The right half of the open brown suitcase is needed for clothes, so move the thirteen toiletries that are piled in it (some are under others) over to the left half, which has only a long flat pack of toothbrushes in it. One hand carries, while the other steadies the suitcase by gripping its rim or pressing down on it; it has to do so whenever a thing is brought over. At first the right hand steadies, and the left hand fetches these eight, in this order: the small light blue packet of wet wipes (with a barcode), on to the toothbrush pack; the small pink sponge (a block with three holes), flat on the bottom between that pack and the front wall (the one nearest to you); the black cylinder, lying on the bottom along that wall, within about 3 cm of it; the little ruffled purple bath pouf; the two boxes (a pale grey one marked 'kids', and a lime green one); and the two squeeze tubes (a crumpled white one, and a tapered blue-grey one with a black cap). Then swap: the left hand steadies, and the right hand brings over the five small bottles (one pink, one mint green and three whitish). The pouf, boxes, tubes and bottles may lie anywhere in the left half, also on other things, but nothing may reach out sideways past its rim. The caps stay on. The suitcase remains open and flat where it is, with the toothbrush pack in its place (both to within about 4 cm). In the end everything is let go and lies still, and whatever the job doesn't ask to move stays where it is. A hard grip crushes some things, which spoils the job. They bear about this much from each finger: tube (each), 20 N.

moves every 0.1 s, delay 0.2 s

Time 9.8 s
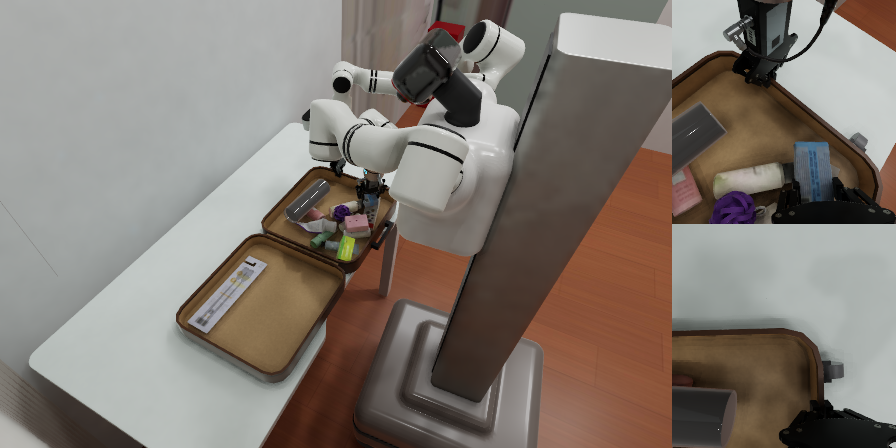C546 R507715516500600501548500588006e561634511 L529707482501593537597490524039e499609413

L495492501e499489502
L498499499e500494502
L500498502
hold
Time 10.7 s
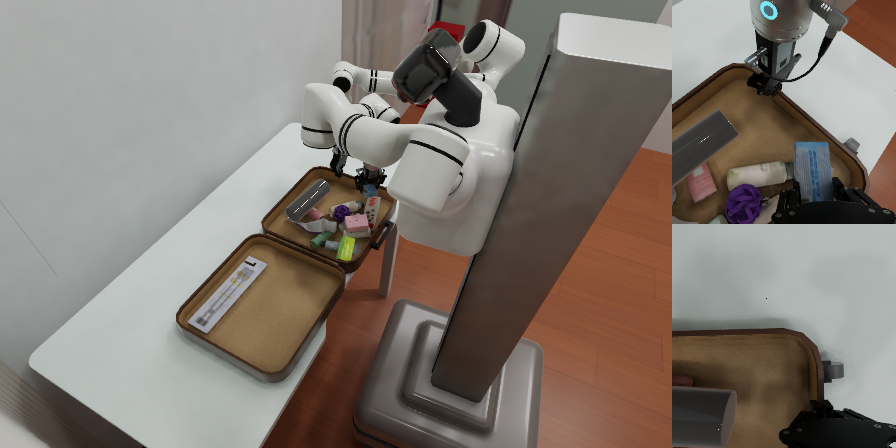C546 R507715516500600501548500588006e561634511 L526698480498593536595491528039e495602413

L469497478500494501490
L468498478500494501490
L469499477499494501490
L469500477499492501490
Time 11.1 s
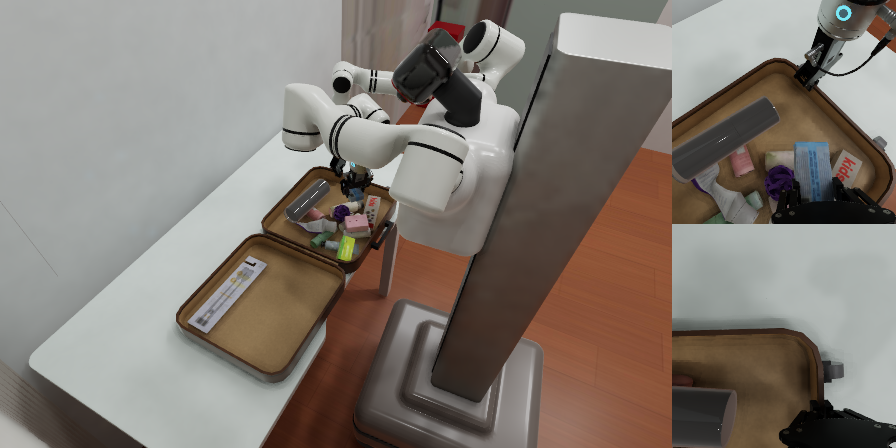C546 R507715516500600501548500588006e561634511 L515696472493593536592492538039e487599406

L469500477499492501490
L470500477499493501490
L469500477500492501490e487505473
L469500477500492501490e488507472
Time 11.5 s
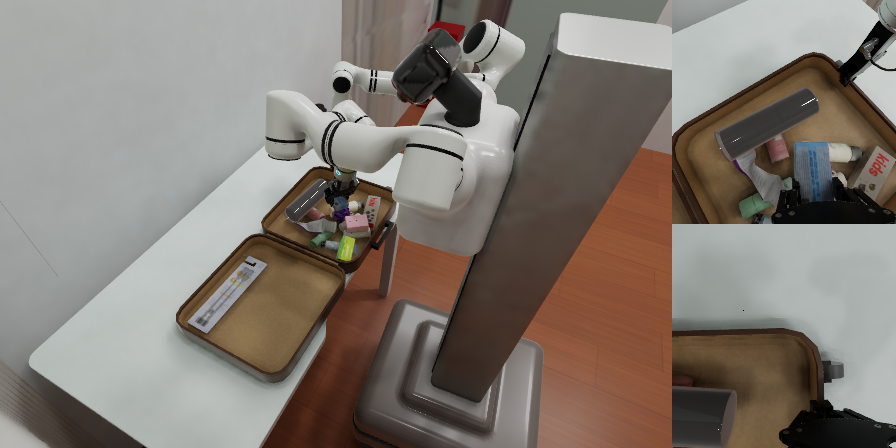C546 R507715516500600501548500588006e561634511 L504695463489594534588493546039e481598397

L470501476499492501490
L470500477499492501490
L470500477499492501490
L471501476499492500490
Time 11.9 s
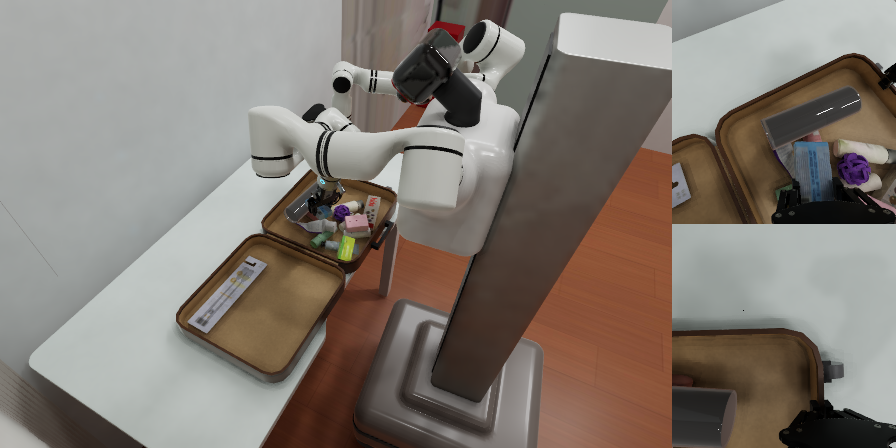C546 R507715516500600501548500588006e561634511 L492695454484593532583495555039e477598387

L471500476499492500490e494502472
L471500476499492501490e495503472
L471501475499492501490
L471501476499493501490
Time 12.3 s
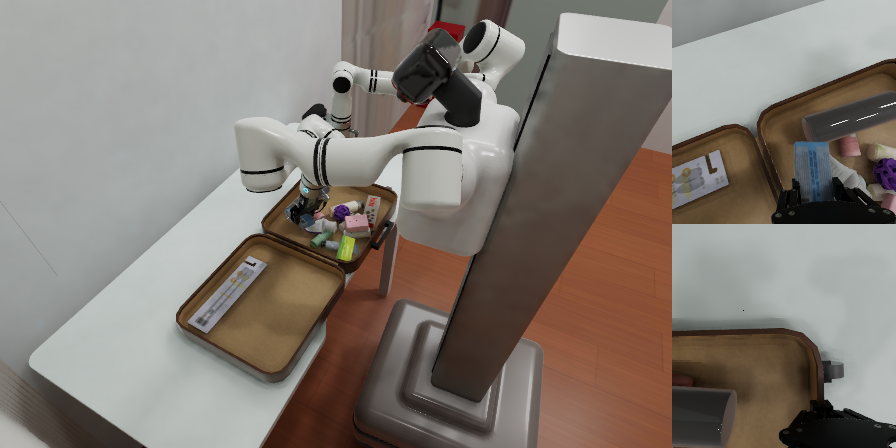C546 R507715516500600501548500588006e561634511 L480695445480594529577496564039e474598377

L471500476500493500490
L471500476500492500490
L470501475499492501490
L471502477499493501490
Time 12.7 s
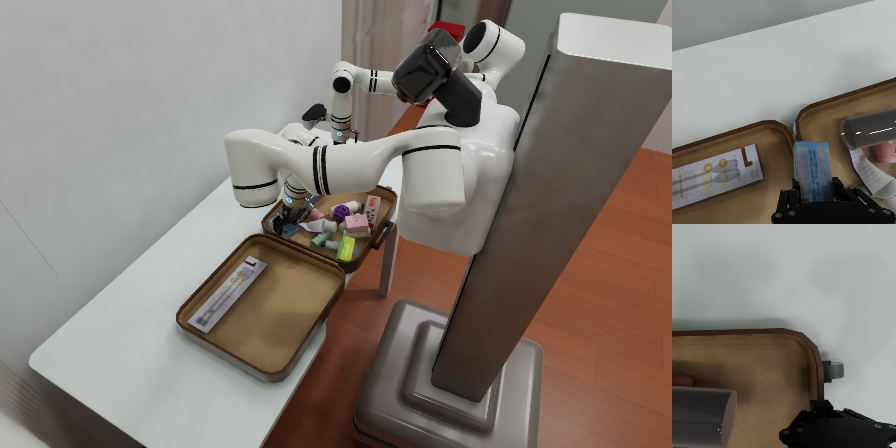C546 R507715516500600501548500588006e561634511 L469695436477594527571497571039e473597368

L471505477499493500490
L471507476499492500490
L474513477500490501490e503511485
L477518479499489501490e504517489
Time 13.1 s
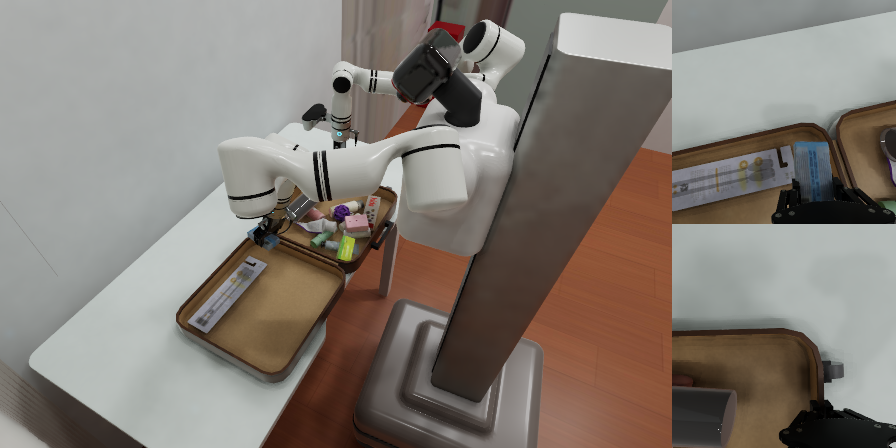C546 R507715516500600501548500588006e561634511 L457697428474594523564499577039e473596361

L483526482499490500490
L487530487499492500490
L494531493500496500490
L499529498
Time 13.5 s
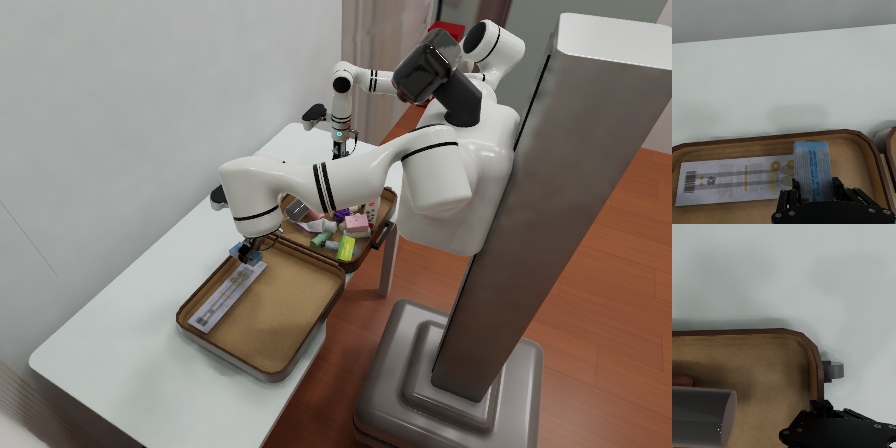C546 R507715516500600501548500588006e561634511 L448704420469593518552500585039e474602358

L502518500
L503511500
L501508501
L501506499500500499514
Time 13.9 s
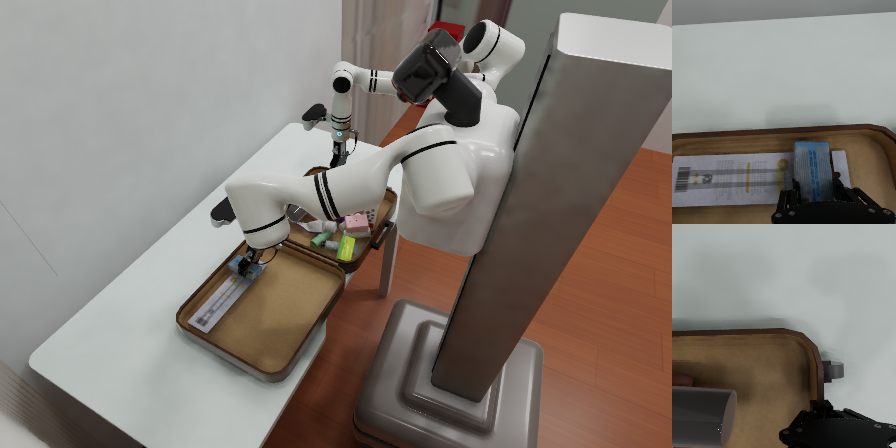C546 R507715516500600501548500588006e561634511 L446713418468593518550500587039e476608358

L501503500500500499511e502506498
L501501500500500500508e502505498
L502502498
L502501499
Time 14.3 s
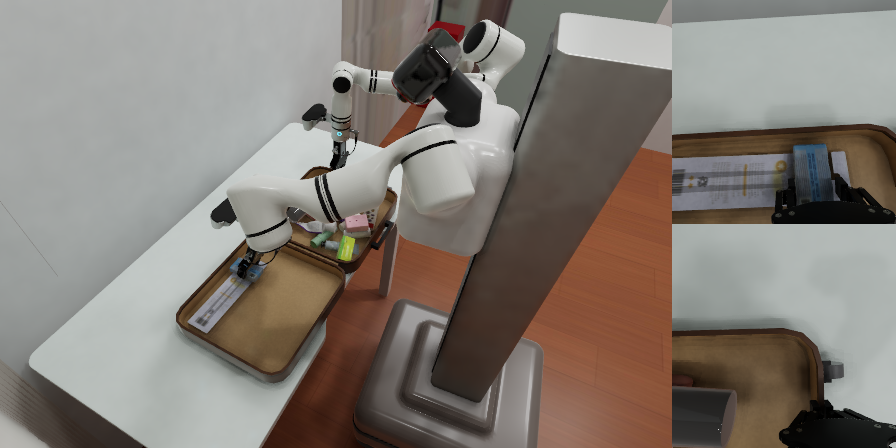C546 R507715516500600501548500588006e561634511 L446714419469593518550500586048e476610358

hold
L501483500
L500465500
L496472500
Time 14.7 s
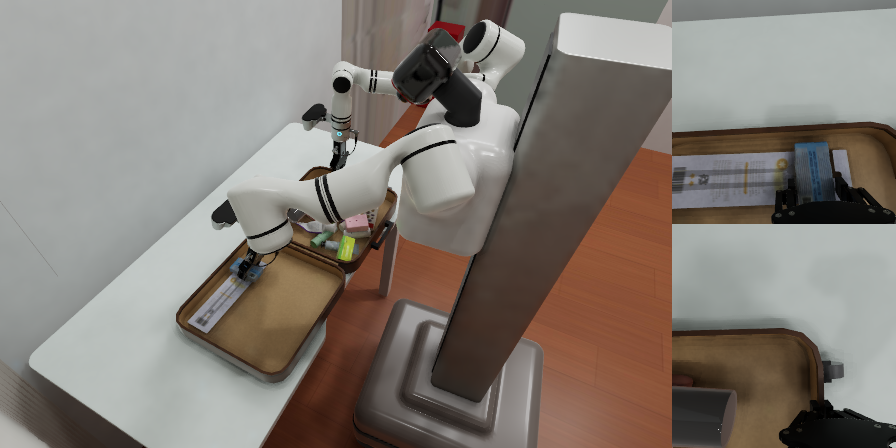C546 R507715516500600501548500588006e561634511 L447714418469593518550500586048e476609358

L495490498
hold
hold
hold
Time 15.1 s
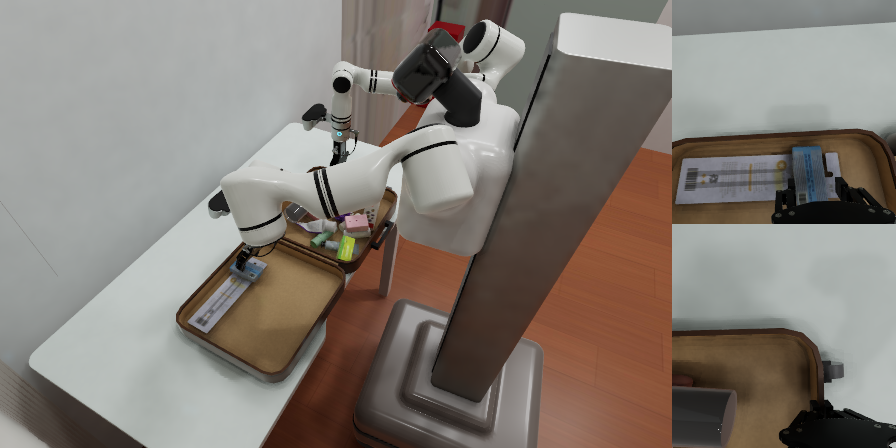C546 R507715516500600501548500588006e561634511 L447706419469593518550500586048e475604357

R500501500 L512498506499497498500
L524497512499494496500
L532496520501494496500
L532496519500494496500
L531496519500495496500
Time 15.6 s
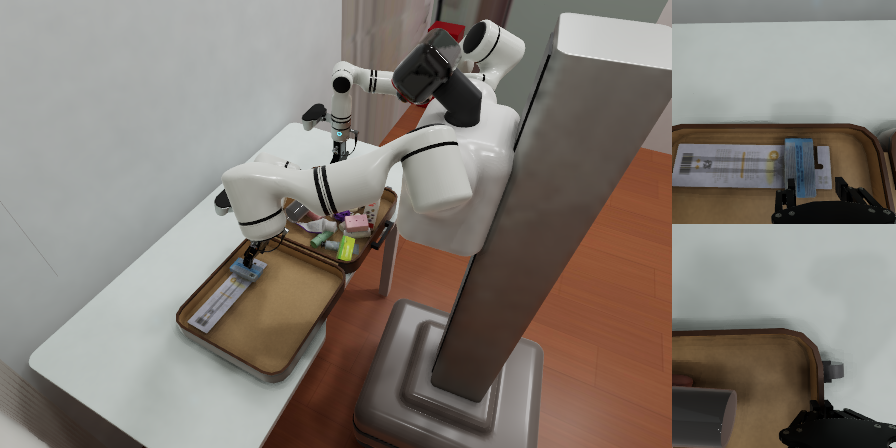C546 R507715516500600501548500588006e560634511 L451705420470594516546500589048e475604359

L531495519500495496500
L532496518500494495500
L532496519500494495500
L532496518500494496505
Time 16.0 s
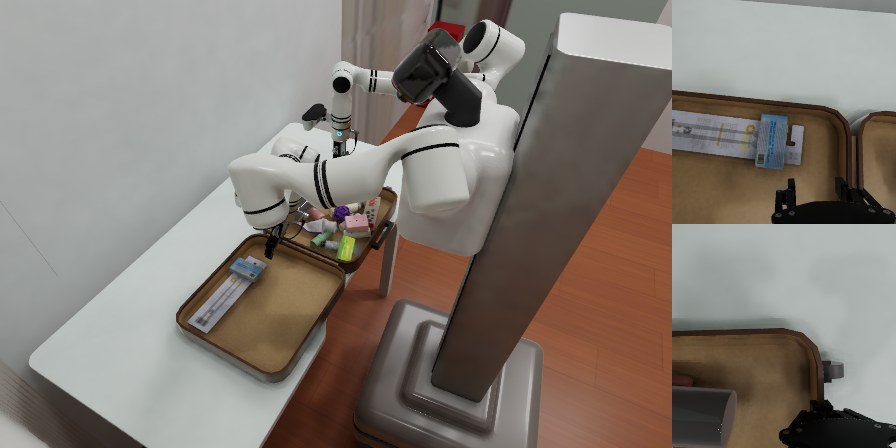C546 R507715516500600501548500588006e560634511 L464704428475596512535497594048e475607368

L532496518500494496505
L532496518500495496500
L532496518500494496500
L531496517500494496500
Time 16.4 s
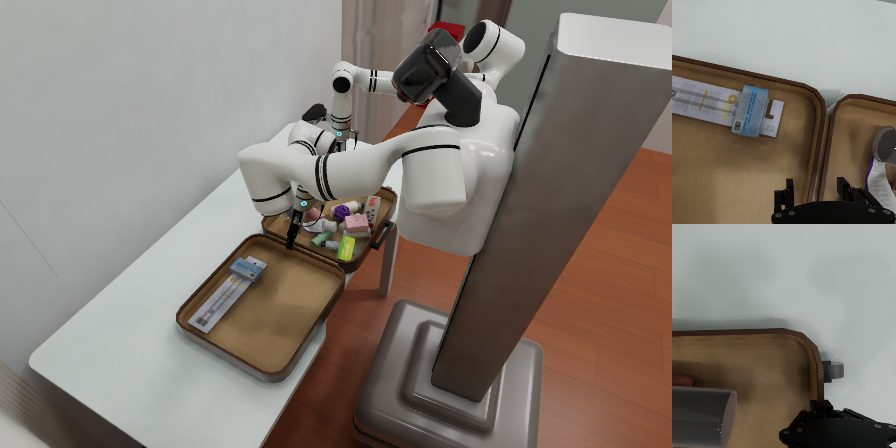C546 R507715516500600501548500588006e560634511 L477702434479597510525495597052e477608378

L531496517500494495500
L531496517500494495500
L532496517500494496500
L532497517500494496500
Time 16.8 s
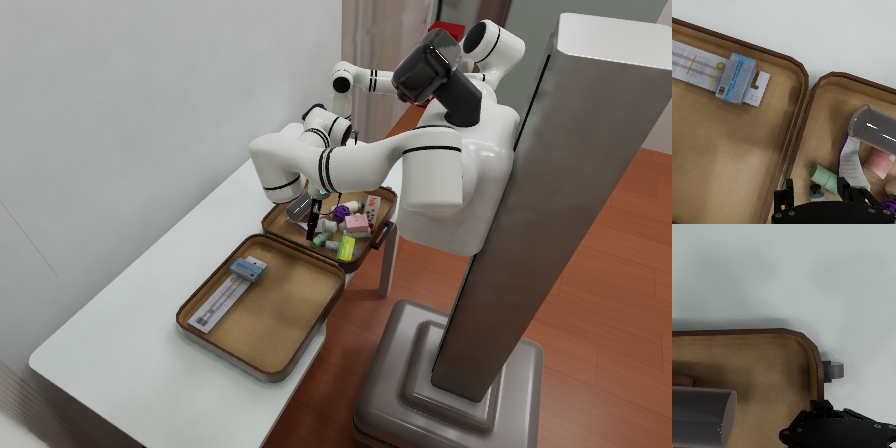C546 R507715516500600501548500588006e560634511 L489700441485598508514494599052e480610387

L532496517500494496500
L531496517500494496505
L532496517500494495505
L529497515499494496500
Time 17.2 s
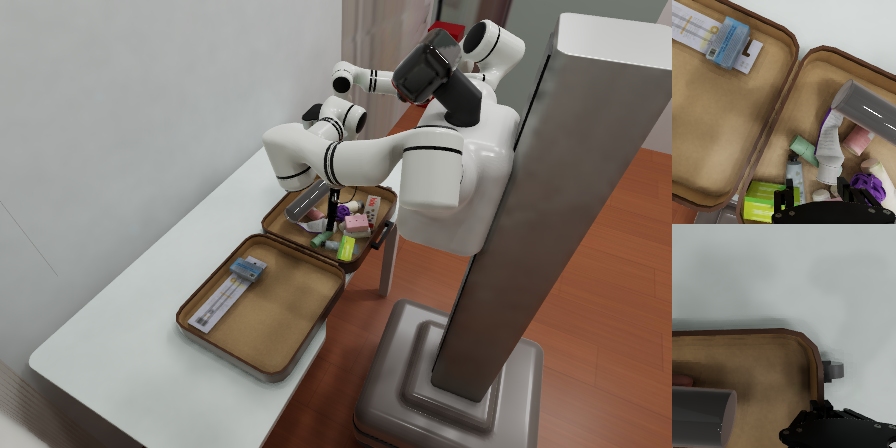C546 R507715516500600501548500588006e560634511 L501698448489599507503493600053e485611396

L525498512499495497500
L521498510500497497500
L512499506e503491509
L509499505500498499500e502489508
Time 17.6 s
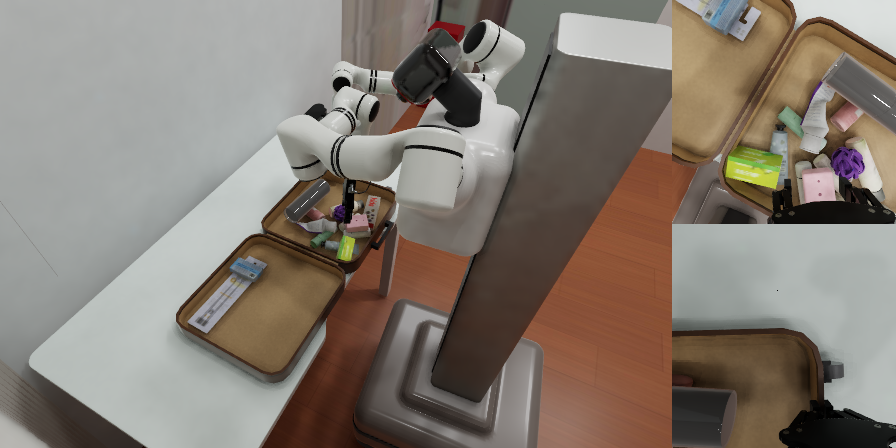C546 R507715516500600501548500588006e560634511 L511697453494600506495493600057e490611403

L507497507500497499500
L508498506
L509499505500498499500
L508499504
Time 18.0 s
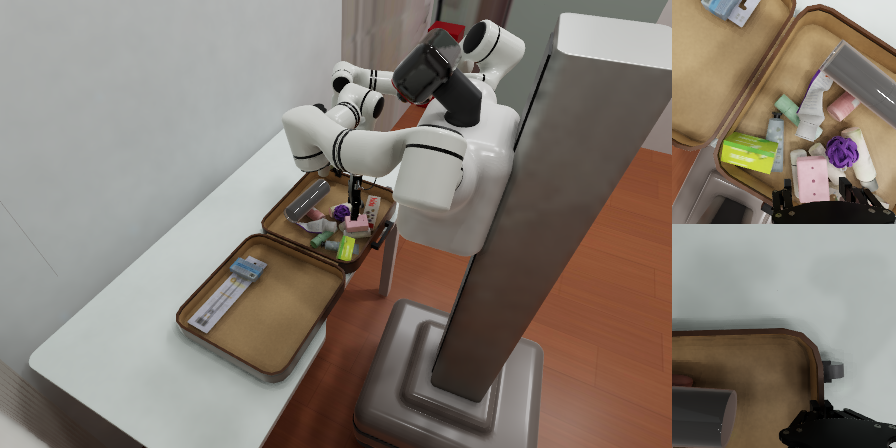C546 R507715516500600501548500588006e560634511 L515696455496600506492494599057e491609406

L508499504500499499500e502491506
L508499504500498498500e501490506
L505498505
L501499503
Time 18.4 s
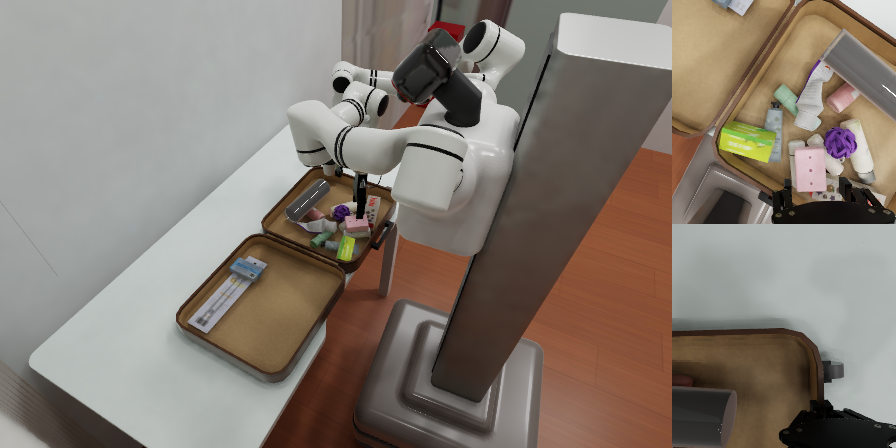C546 R507715516500600501548500588006e560634511 L519696457497600505490494599057e493608408

hold
hold
hold
hold
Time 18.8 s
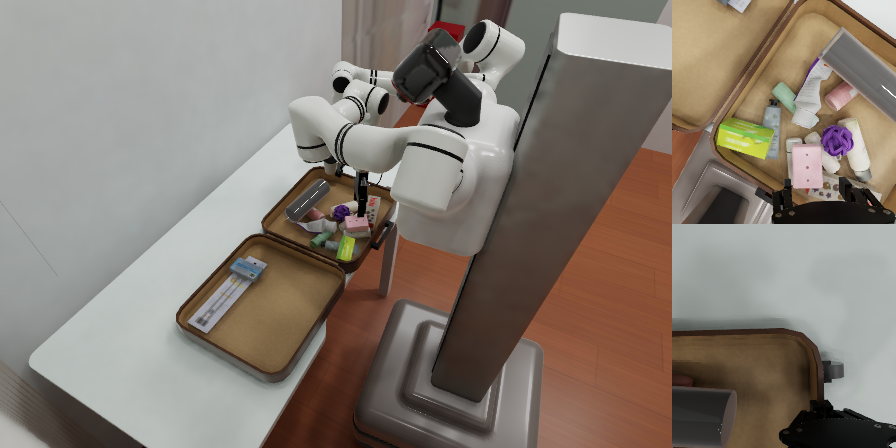C546 R507715516500600501548500588006e560634511 L519696458497600506488494599057e493606409

L499511500502500499500
L497523500503500498500
L498528499502499498500
L499528501502499498500
L500527501e502507499
L500525501e505504503
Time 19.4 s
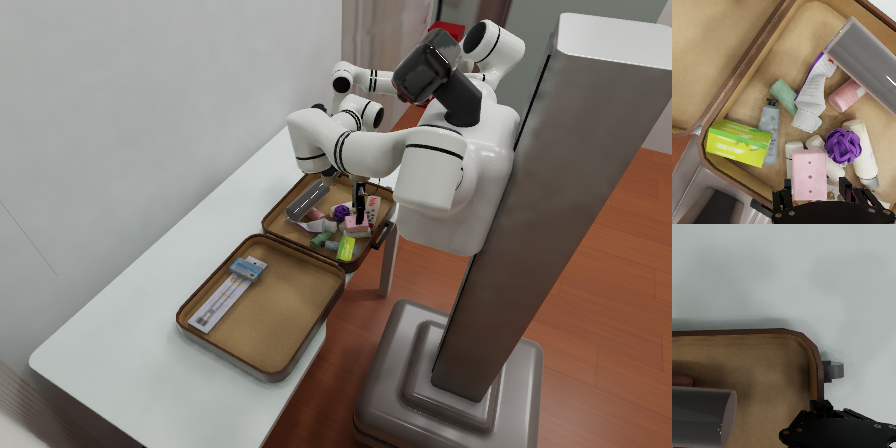C546 R507715516500600501548500588006e560634511 L518704458499600509488491599057e492611406

L501516503
L502511501
L501506500500500500472
L500502500500500500472
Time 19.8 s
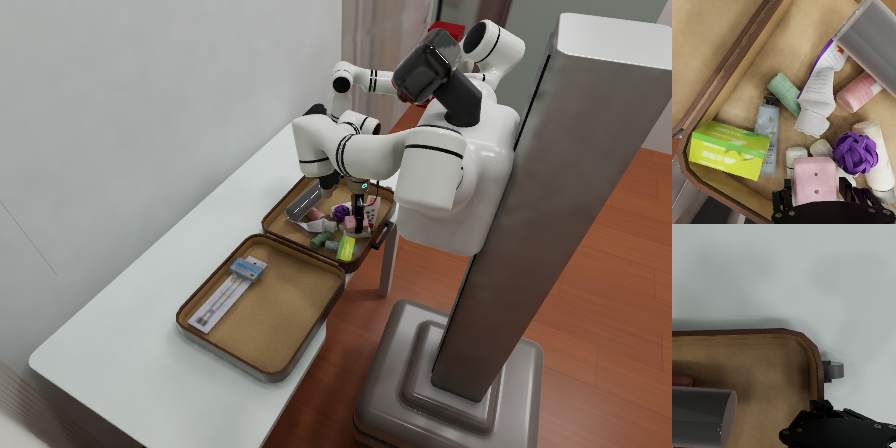C546 R507715516500600501548500588006e560634511 L518713459500600510488490599057e494613406

L499500500500500500481
L499500500500500500494
L499500499500500500494
L499500499500500500494
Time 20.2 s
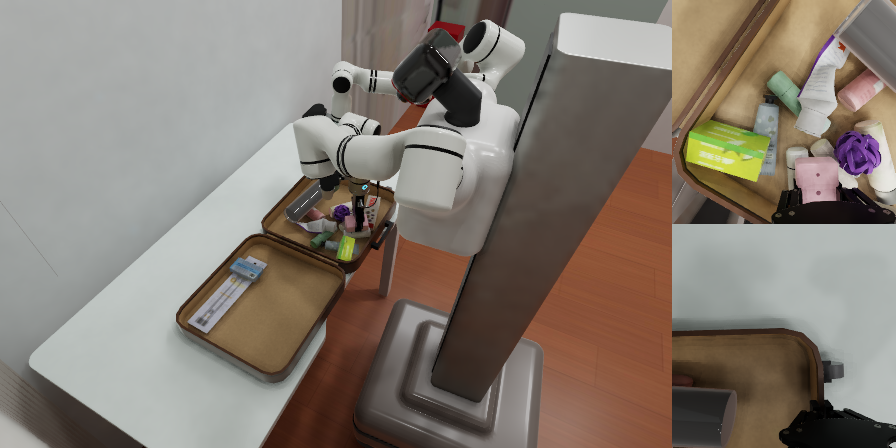C546 R507715516500600501548500588006e560634511 L518714459500600510488491599035e494614407

L499491500500500501504
L499482500
L499472500e491476503
L498466500e489471503
L496477501
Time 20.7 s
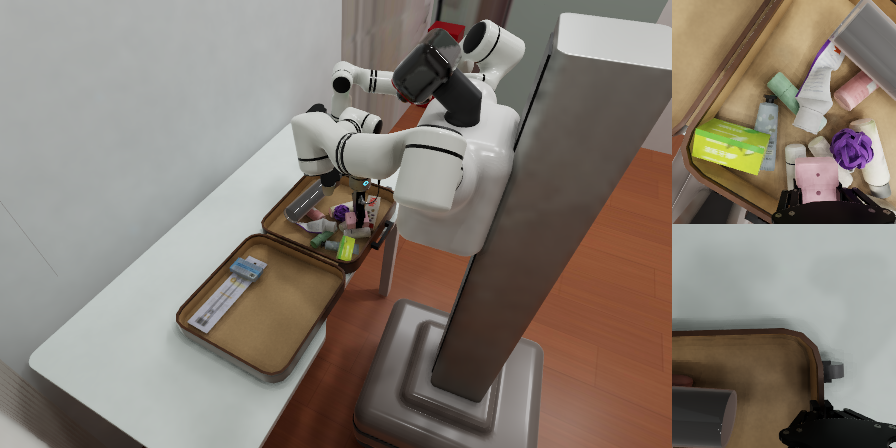C546 R507715516500600501548500588006e560634511 L519710459500600510488490599036e493612407

L496492500
L499499498
hold
hold
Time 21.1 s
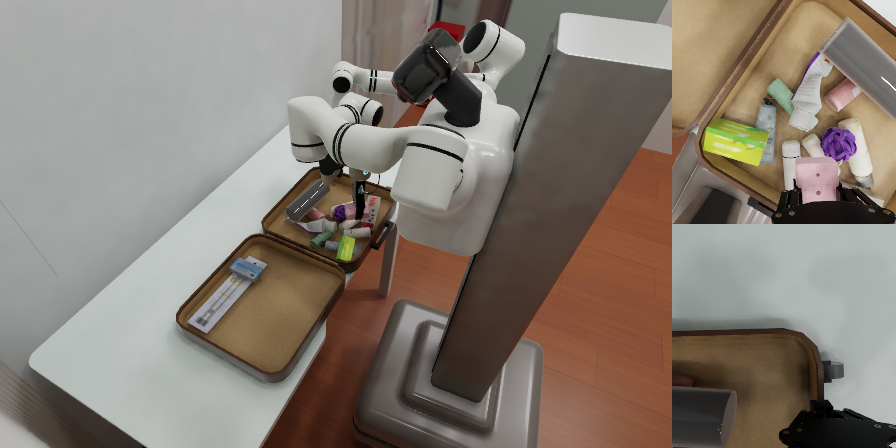C546 R507715516500600501548500588006e560634511 L518702459500600510488490599036e491605408

hold
L500500500500500500490
L500500500
hold
L490501489500496499490
L480502479499493499490
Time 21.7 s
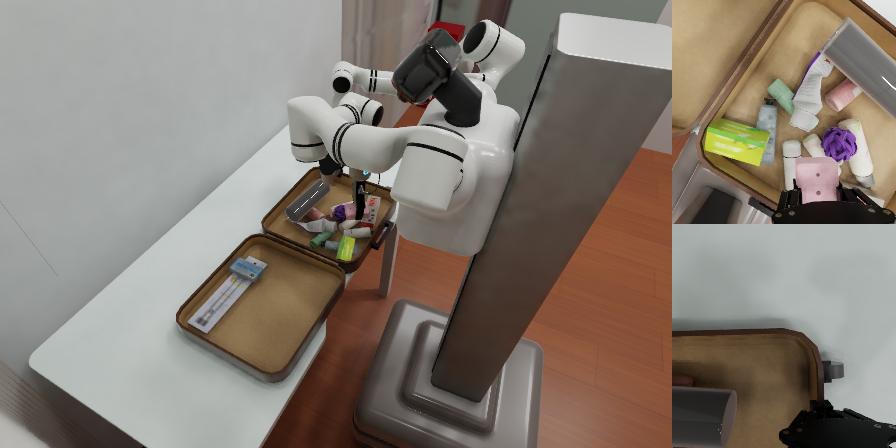C546 R507715516500600501548500588006e560634511 L518702459500600510488490599036e491605408

L472503475499491500490
L473503475500491500504
L474503474500492500500
L474502475500492500490
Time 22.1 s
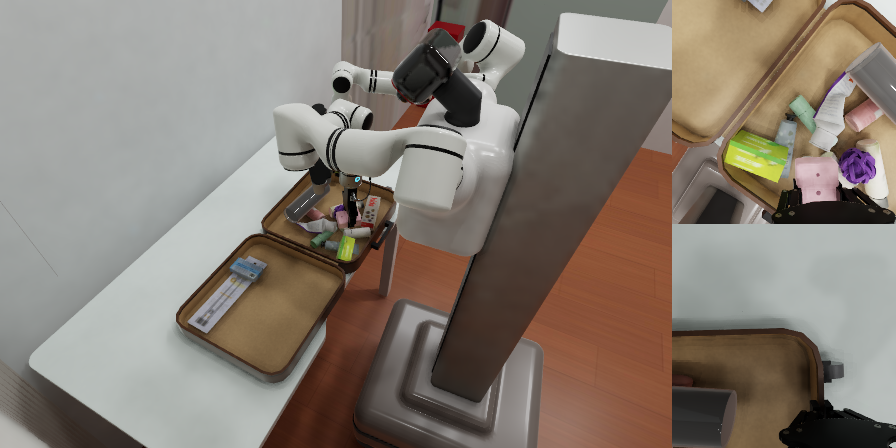C546 R507715516500600501548500588006e560634511 L511702450500600509479492597036e485605400

L474502475499491499490
L474502474499491499490
L474503474500491500490
L475503474500491500504
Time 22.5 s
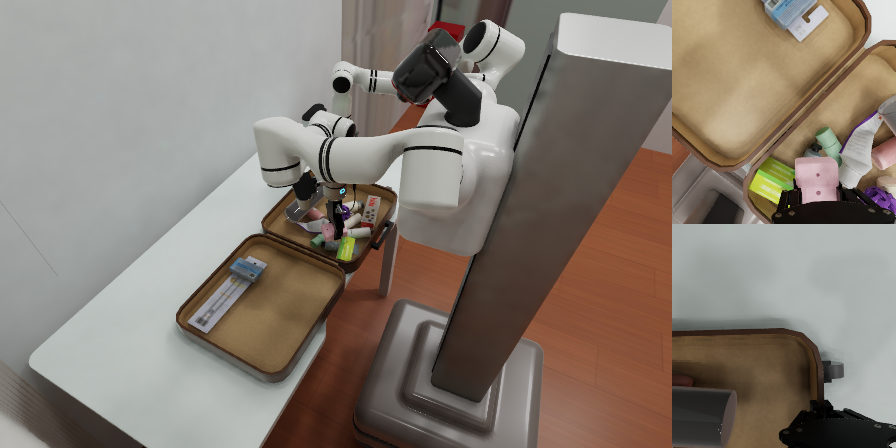C546 R507715516500600501548500588006e560634511 L501703440500600507468493594036e479605389

L474503474499491500490
L474502474499491499493
L475502473499491499493
L475502474500491500493
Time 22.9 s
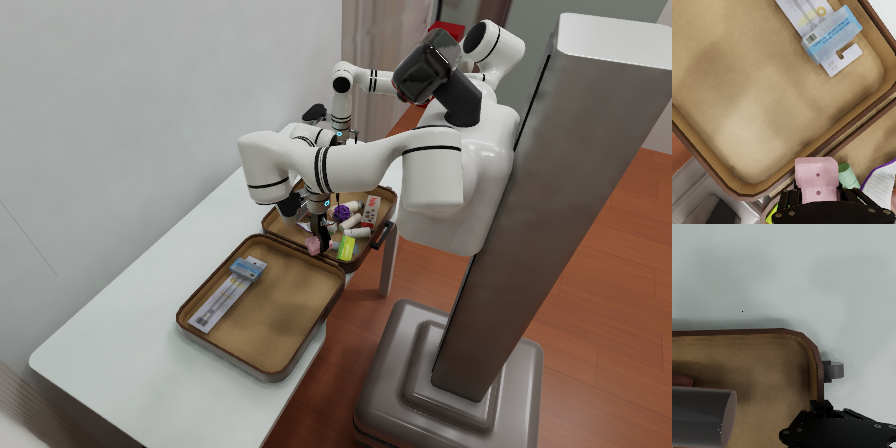C546 R507715516500600501548500588006e560634511 L491704429499600506457494590036e475604377

L475503474500491500490
L474503474499491499490
L474502474499491499490
L474502474500491500490
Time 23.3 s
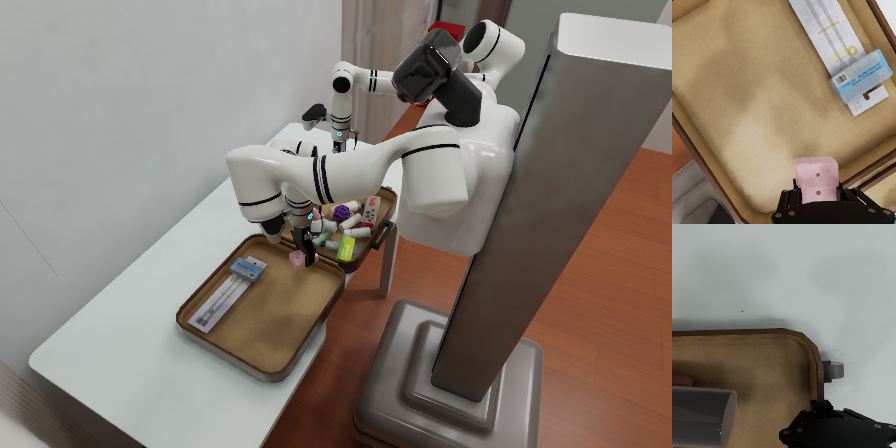C546 R507715516500600501548500588006e560634511 L482706419499600505447495585036e474603366

L475503473500491500490
L474502473499490500504
L474502474499490500500
L474502475500491500490
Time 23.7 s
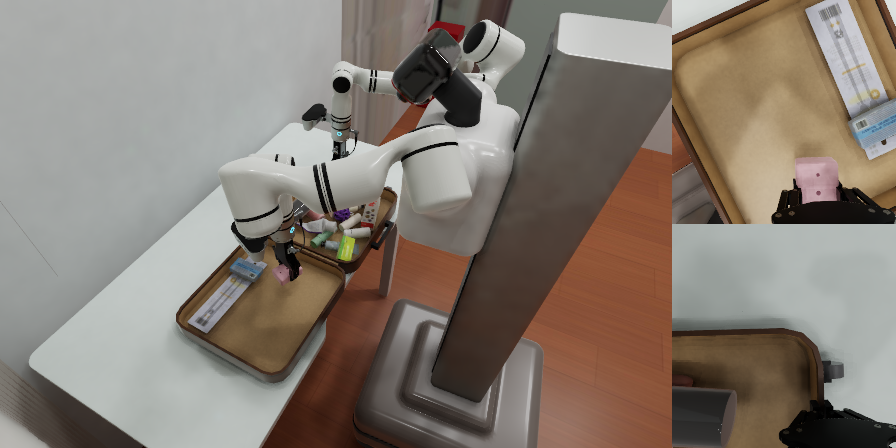C546 R507715516500600501548500588006e560634511 L472706408499600504437497578036e474601357

L474503474500491499490
L474503473499490499490
L475502473499490500490
L475502474500491500504
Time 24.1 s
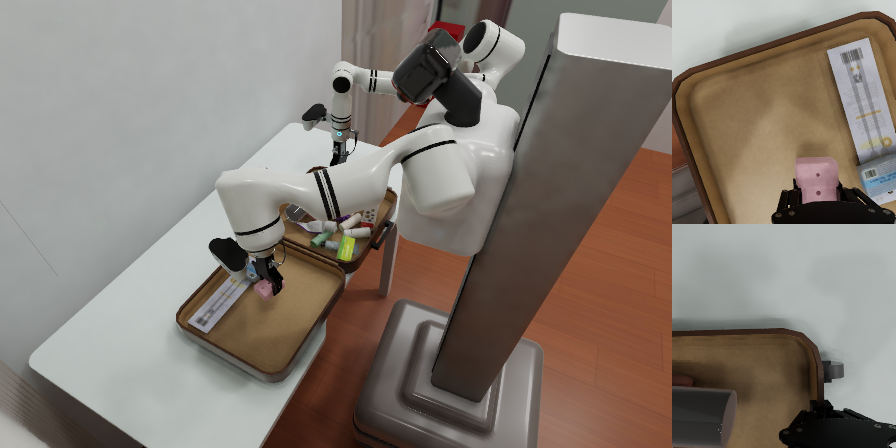C546 R507715516500600501548500588006e560634511 L462707398500600503428498570036e475600350

L475503474500492500500
L475503473499493500490
L476503474499493500490
L476504474500492500490
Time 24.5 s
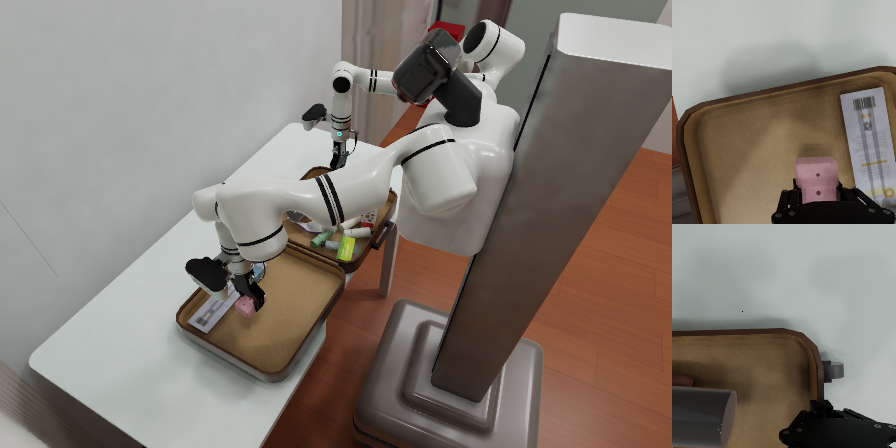C546 R507715516500600501548500588006e560634511 L452708387500600502421499562036e476600346

L479509476500490499490
L482514478499487499490
L492521490499492499490
L499526498500498499504
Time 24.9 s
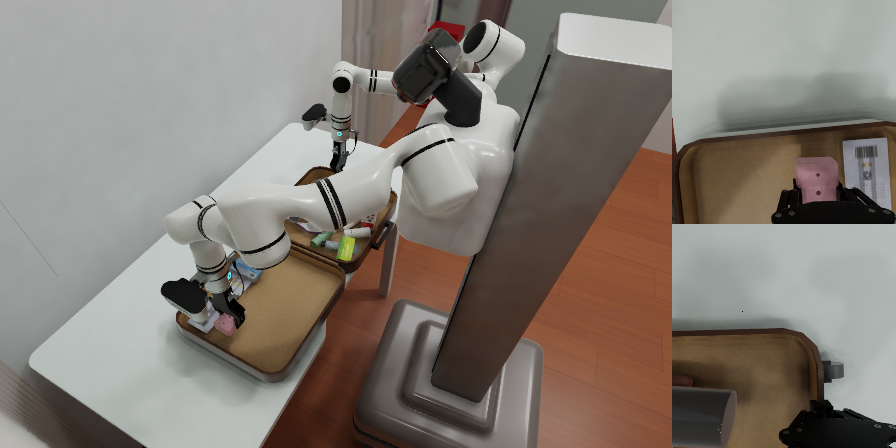C546 R507715516500600501548500588006e560634511 L442711376500600501414499551036e477602345

L502519502
L502511501500500499490
L500509501
L500506502500500500516
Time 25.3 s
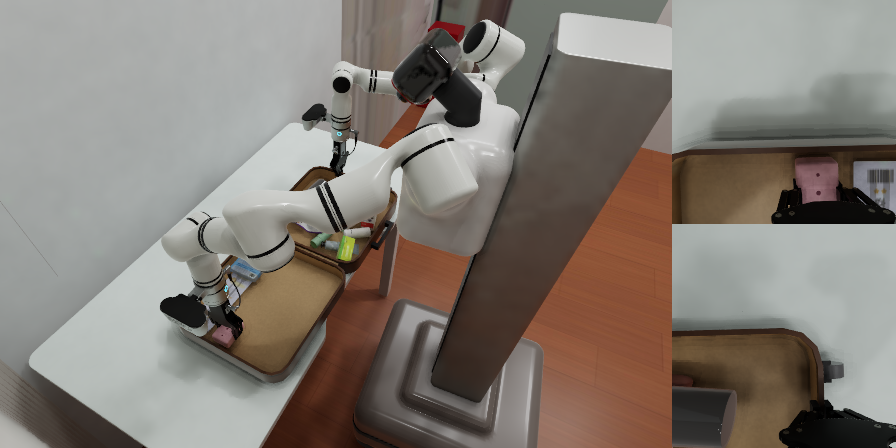C546 R507715516500600501548500588006e560634511 L441718374501600500412500548036e478608348

L501503502501500500516
L500501501501500500512
hold
hold
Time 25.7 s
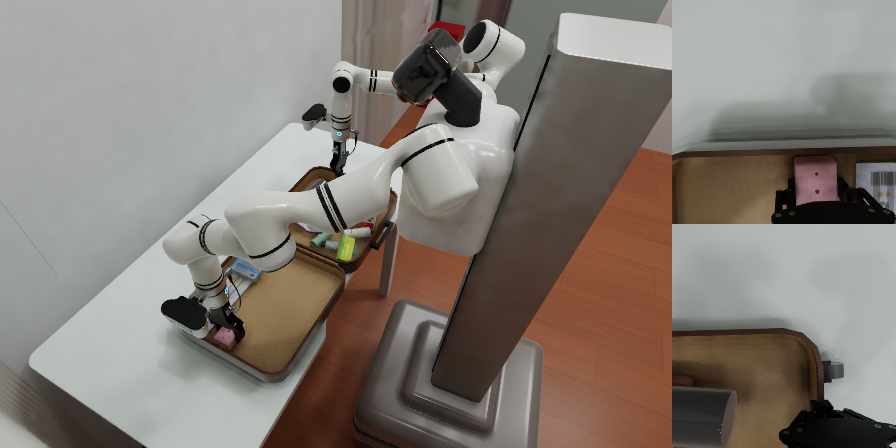C546 R507715516500600501548500588006e560634511 L441720375501600501412501548049e478609349

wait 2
L500482500
L500464500
L497472498
L496490497
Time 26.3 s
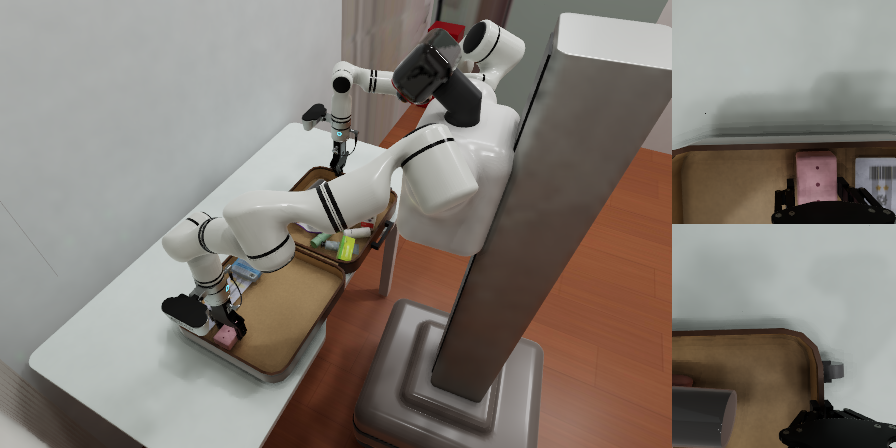C546 R507715516500600501548500588006e560634511 L442716375502600501412501548050e478607348

hold
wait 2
L506497512500500501500
L512495525501501502500
L513493534502503502500
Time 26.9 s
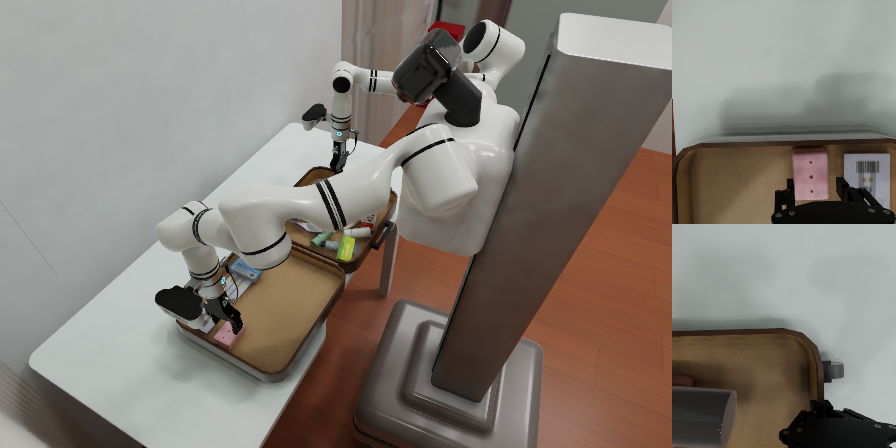C546 R507715516500600501548500588006e560634511 L441711375501600501412500547050e477603346

L511494531502502502500
L511494531502502502500
L514494532502503502500
L514494533502503502500
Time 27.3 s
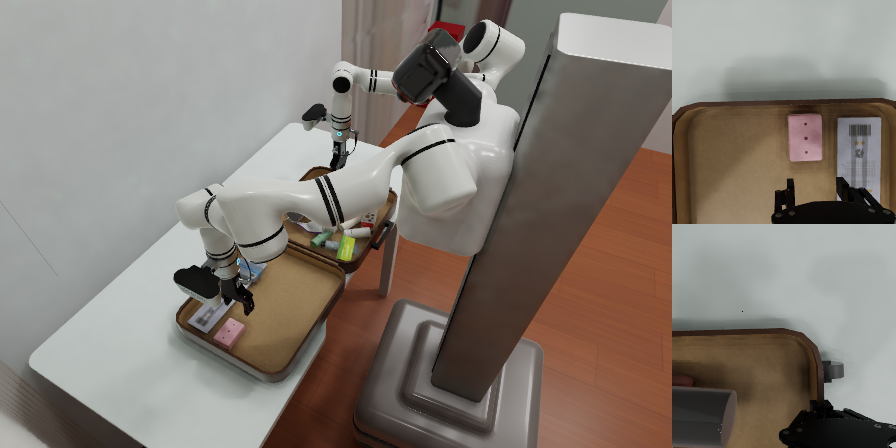C546 R507715516500600501548500588006e560634511 L446709386499600503412497547050e476601347

L514495533502503502500
L513495533502502502500
L514494534502502502500
L514494533502503502500
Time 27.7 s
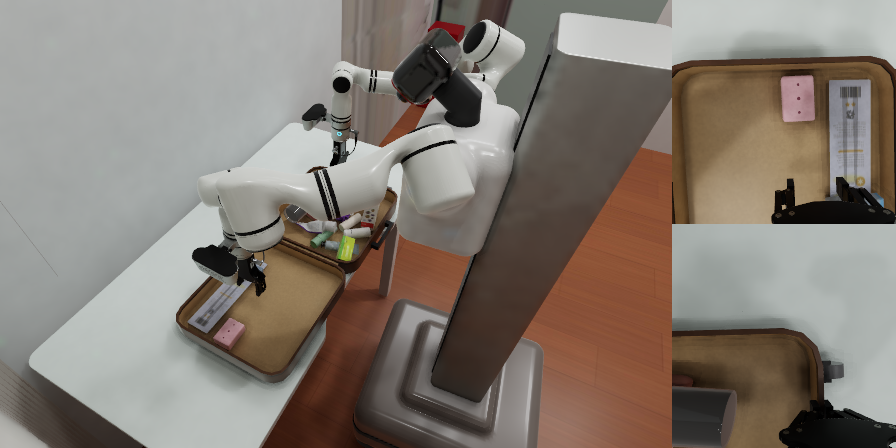C546 R507715516500600501548500588006e560634511 L452706400496600506413494549050e475600352

L515495533502503502500
L515495532502502501505
L516494533502503501505
L515494533502503502500
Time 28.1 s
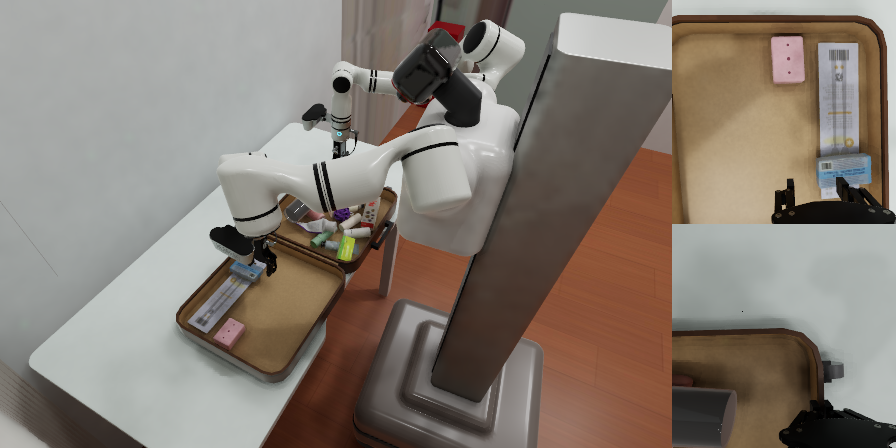C546 R507715516500600501548500588006e560634511 L457704413493599509414490550051e474600358

L515495533502503502500
L515495532502502502500
L516495532502502502500
L516494533502503502500
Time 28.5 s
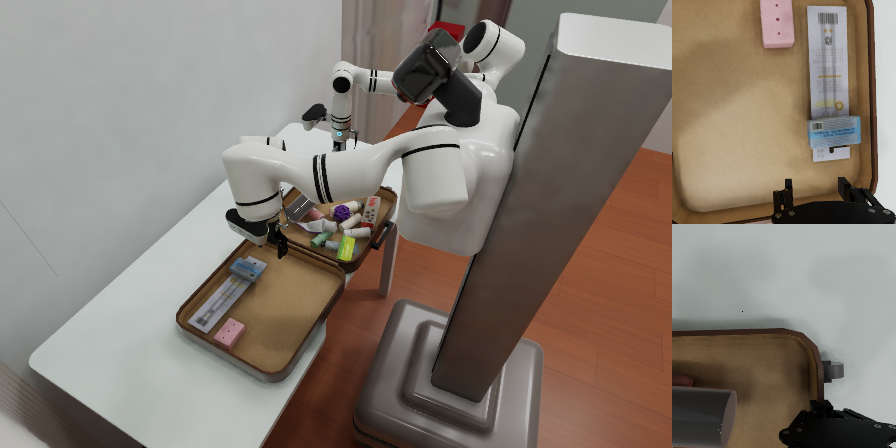C546 R507715516500600501548500588006e560634511 L462702424491599512415487551055e473600365

L516494533502503501500
L515494533502502501500
L515495533502502502500
L515495533502502502500
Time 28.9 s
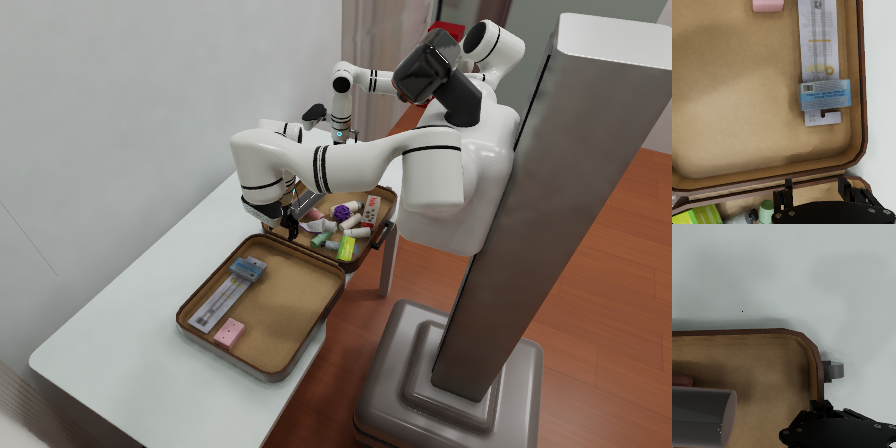C546 R507715516500600501548500588006e560634511 L468699438489598515416483552055e474601376

L515494533502502502500
L515494533502502502500
L516494533502502502500
L516494532502502502505
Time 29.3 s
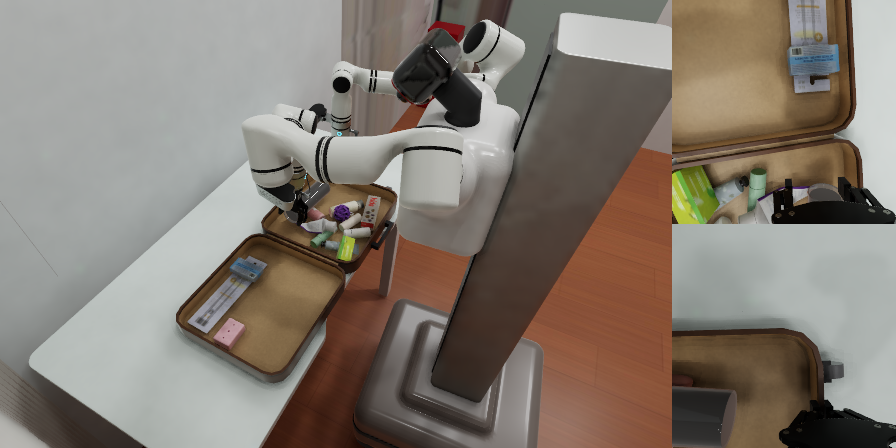C546 R507715516500600501548500588006e560634511 L473697451487598518418479553055e477601386

L516494533502502502505
L510497520
L510498517
L508497518501501501500
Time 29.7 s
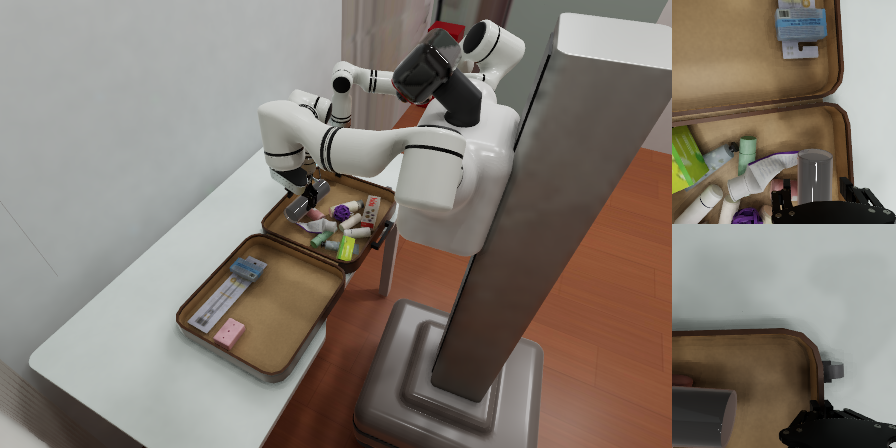C546 R507715516500600501548500588006e560634511 L479695463485597520419476554059e481601396

L512496521
L507498512
L506499510
L505499510501500501500
